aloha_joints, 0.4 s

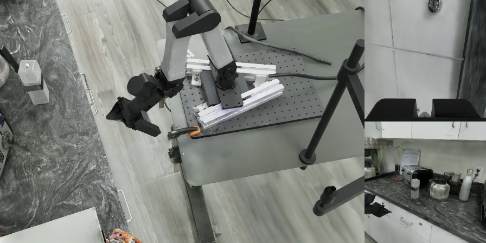R joints 14 108 26 47 2 -88, 393 45 129, 80 16 -57, 56 10 82, 0. Camera 321 874 1334, -11 -53 -84, -98 19 0
[0.239, 1.890, 0.453, 0.824, 0.030, -1.538, 0.00]

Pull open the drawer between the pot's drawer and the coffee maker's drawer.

[0.433, 1.743, 0.395, 0.666, 0.206, -1.395, 0.00]
